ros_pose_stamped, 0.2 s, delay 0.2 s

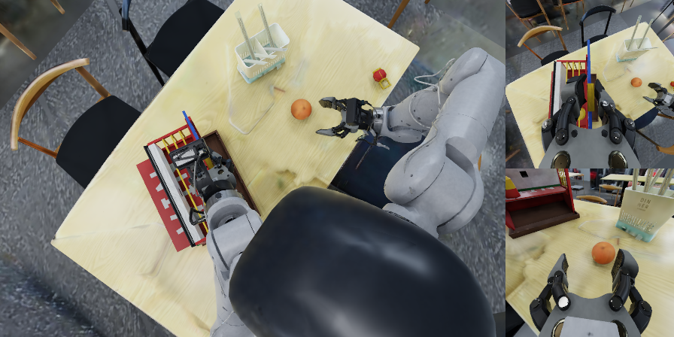R 243 -388 74, 86 49 -16, 50 -87 0, 85. L 381 -78 338, 71 -40 -58, -45 -89 5, 14. Camera 196 -3 1179, 10 -13 -99, -80 -60 0
right_pose: {position: {x: 0.2431, y: -0.3875, z: 0.0745}, orientation: {x: -0.735, y: -0.196, z: -0.627, w: 0.168}}
right_gripper: {position: 0.0854}
left_pose: {position: {x: 0.3811, y: -0.0783, z: 0.3385}, orientation: {x: 0.866, y: -0.196, z: 0.441, w: 0.129}}
left_gripper: {position: 0.0137}

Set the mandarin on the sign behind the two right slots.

right_pose: {position: {x: 0.2485, y: -0.4062, z: 0.0702}, orientation: {x: -0.738, y: -0.185, z: -0.629, w: 0.159}}
right_gripper: {position: 0.0864}
left_pose: {position: {x: 0.3808, y: -0.0785, z: 0.3384}, orientation: {x: 0.866, y: -0.197, z: 0.441, w: 0.128}}
left_gripper: {position: 0.0051}
